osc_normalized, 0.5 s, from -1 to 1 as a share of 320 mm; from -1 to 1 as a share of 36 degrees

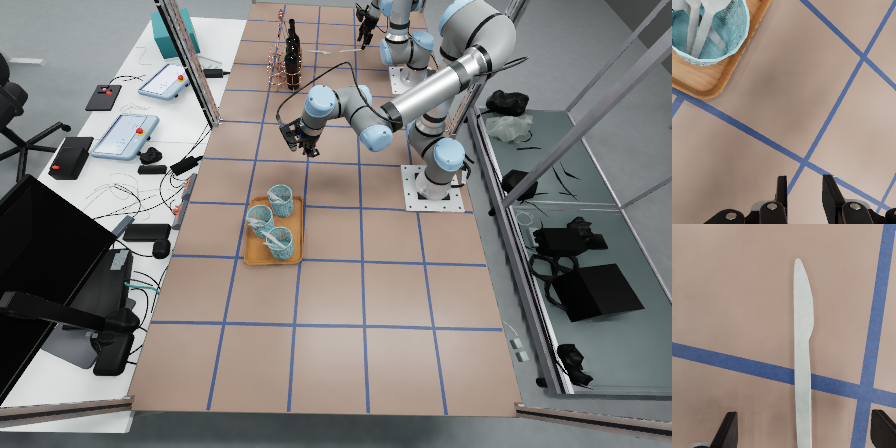R 285 -684 28, 33 8 -94, 23 -97 0, 87. L 547 386 238, 22 -31 -93, 51 -77 38, 27. Camera 449 1137 1026, -3 -49 -87, -100 -1 4

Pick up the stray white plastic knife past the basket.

[0.000, 0.001, -0.015, -0.001, -0.001, 0.000, 0.45, 0.000, 0.000, 0.000, 0.000, 0.000, 0.000, 0.39]
